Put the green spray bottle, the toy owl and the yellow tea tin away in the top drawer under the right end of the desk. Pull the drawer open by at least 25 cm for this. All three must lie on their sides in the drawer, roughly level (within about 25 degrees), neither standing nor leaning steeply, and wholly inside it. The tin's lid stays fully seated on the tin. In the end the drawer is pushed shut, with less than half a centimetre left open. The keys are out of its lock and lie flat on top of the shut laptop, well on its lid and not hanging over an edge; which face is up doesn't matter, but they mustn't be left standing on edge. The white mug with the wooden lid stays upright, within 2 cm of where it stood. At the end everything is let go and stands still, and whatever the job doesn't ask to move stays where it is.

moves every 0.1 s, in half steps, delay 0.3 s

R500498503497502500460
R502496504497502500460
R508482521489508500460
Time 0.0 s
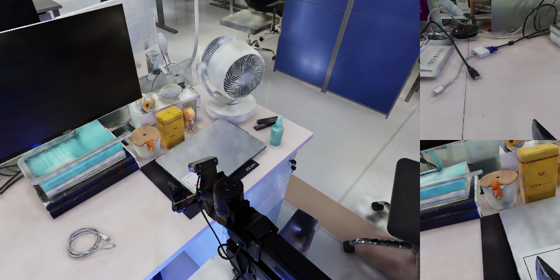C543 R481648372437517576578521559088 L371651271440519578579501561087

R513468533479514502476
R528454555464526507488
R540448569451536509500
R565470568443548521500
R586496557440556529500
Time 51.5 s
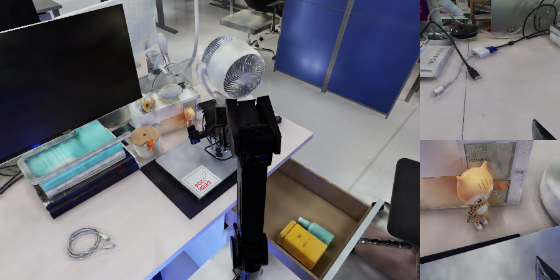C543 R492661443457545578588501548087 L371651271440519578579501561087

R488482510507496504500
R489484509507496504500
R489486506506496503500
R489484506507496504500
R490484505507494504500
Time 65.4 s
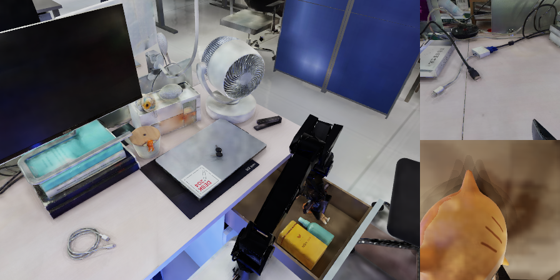C543 R600725390527591469572502570024 L371651271440519578579501561087

R494510503
R494510503
R494510503
R494510503503500503532
R494510503503500503532
R494508500502500504525
R496500499500502503506
R496500499
hold
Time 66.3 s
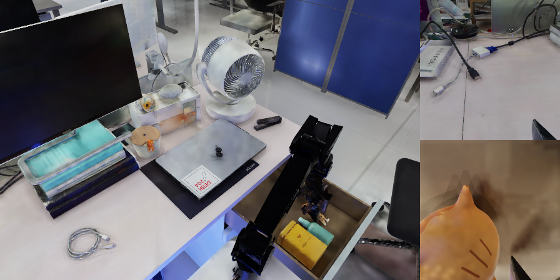C543 R600727391527592470572502570048 L371651271440519578579501561087

hold
R496488499
R496478499
R499434499
R500394500
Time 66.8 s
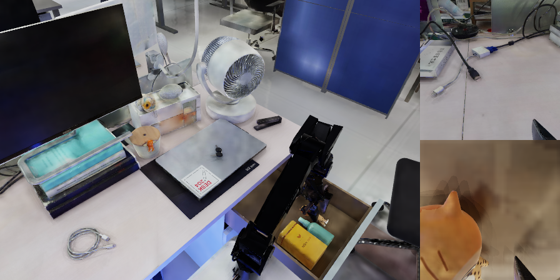C543 R599727391526592471572502569054 L371651271440519578579501561087

R504378493507522501500
R505384480513544504500
R504412466519566509500
R504430463524580509500
R504446463524586509500
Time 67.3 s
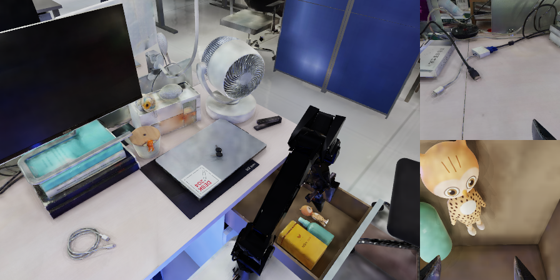C543 R600708391524593472577500563054 L371651271440519578579501561087

R506448464523588507500
R508452464519590506500
R508458464516590506500
R508466461512590508500
R510472460509590508500
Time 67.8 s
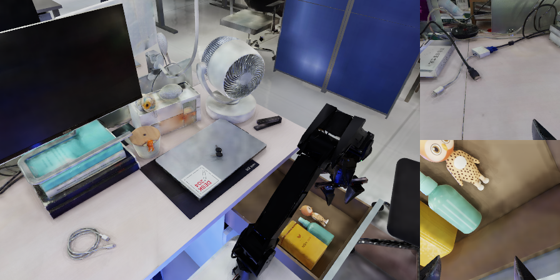C543 R603694382503598479600498504054 L371651271440519578579501561087

R511476456506592508500
R512480454503592508500
R512486454502592510500
R514492456499590513500
R512496451498590514500
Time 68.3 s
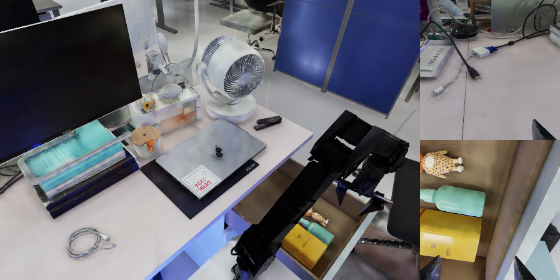C543 R607688372487599489577503436054 L371651271440519578579501561087

R512496451498592514500
R514496453496592513500
R514498456496590513500
R512506457498590517500
R512512460499590518500
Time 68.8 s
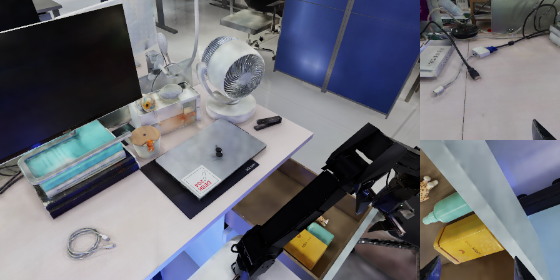C543 R612687360476597502515505401054 L371651271440519578579501561087

R507540469504586525500
R502564480510582528500
R488582508515560528500
R477584528518540525500
R472550539513520515500
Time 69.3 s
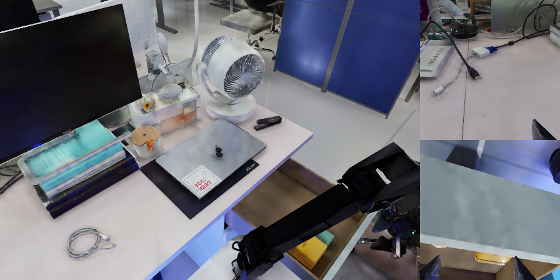C543 R615692349469593520447500415054 L371651271440519578579501561087

R471514541509508505500
R465494547507502501500
R454488559509502502500
R433488582513500509500
R418488598518500516500
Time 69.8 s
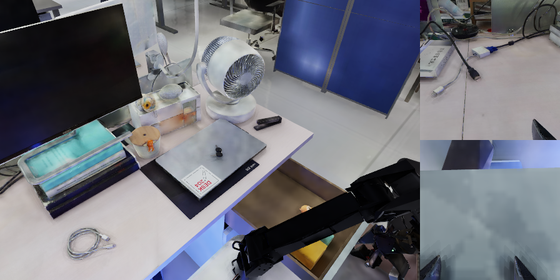C543 R609707353463587534428497431054 L371651271440519578579501561087

R411486606523500519500
R411484603525502520500
R418482596522502517500
R425482588519502515500
R427482585519502515500
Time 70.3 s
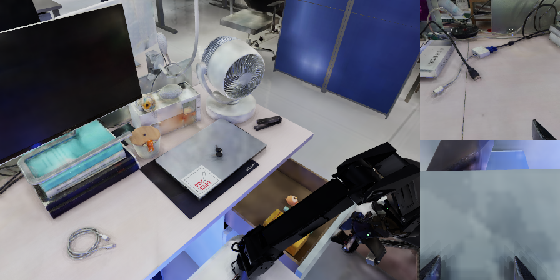C543 R599707364464587534428497431054 L371651271440519578579501561087

R426484587519504515500
R426482590521504516500
R425482591521502516500
R422482591522500515500
R423482590522500515500
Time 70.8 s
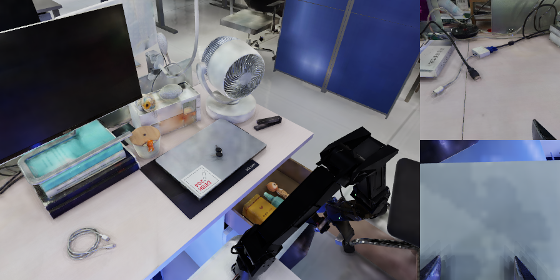C543 R581707382457580541427497431054 L371651271440519578579501561087

R427480588519502515500
R429480584519502515500
R437480575516500512500
R443480568516500512500
R452480559513500509500
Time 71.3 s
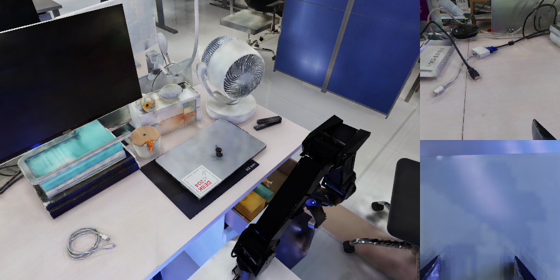C543 R566707399452574547427497431054 L371651271440519578579501561087

R457482553513500507500
R460482550512500505500
R461482548510500507500
R465482544510500507500
R471482538510498507500
